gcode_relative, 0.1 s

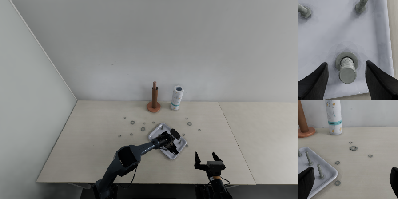R 180 -292 175, 97 -1 -24, -1 -100 -3, 100. L 278 -105 58, 19 -23 -95, -78 -62 0, 49. Camera -61 43 952, 66 0 -75, 0 -100 0

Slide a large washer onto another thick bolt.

T2 G91 G1 X7.3 Y9.3 Z19.7 A-0.2 B0.0 C1.3 S50.0
